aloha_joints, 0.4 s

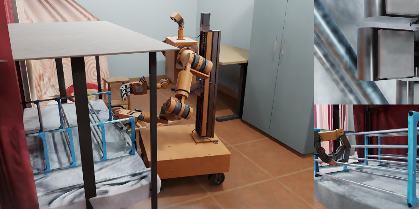R joints 54 -69 -85 -94 19 -27 90, 321 -323 216, -5 99 12, -59 -12 80, 114, tips -130 -31 146, -226 -161 109, -204 -194 105, -175 -219 94. L joints -114 -51 -5 101 85 -58 64, 468 227 89, 0 -3 -100, 91 41 -1, 0, tips -139 68 119, -121 92 110, -67 84 91, -45 108 82. Torso joints 358. Base. Camera 583 2129 964, -17 -92 -34, -98 18 0
[-1.984, -0.889, -0.089, 1.755, 1.484, -1.015, 1.112, 0.00, -0.139, 0.068, 0.119, -0.121, 0.092, 0.110, -0.067, 0.084, 0.091, -0.045, 0.108, 0.082, 0.950, -1.202, -1.485, -1.638, 0.331, -0.479, 1.568, 1.00, -0.130, -0.031, 0.146, -0.226, -0.161, 0.109, -0.204, -0.194, 0.105, -0.175, -0.219, 0.094, 0.358, 0.000, 0.000, 0.000]

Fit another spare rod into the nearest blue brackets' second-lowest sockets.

[-1.998, -0.887, -0.089, 1.746, 1.487, -0.996, 1.094, 0.00, -0.140, 0.069, 0.118, -0.122, 0.092, 0.110, -0.067, 0.084, 0.091, -0.045, 0.108, 0.082, 0.950, -1.202, -1.485, -1.638, 0.331, -0.479, 1.568, 1.00, -0.131, -0.031, 0.146, -0.225, -0.161, 0.110, -0.203, -0.194, 0.105, -0.174, -0.219, 0.094, 0.358, 0.000, 0.000, 0.000]
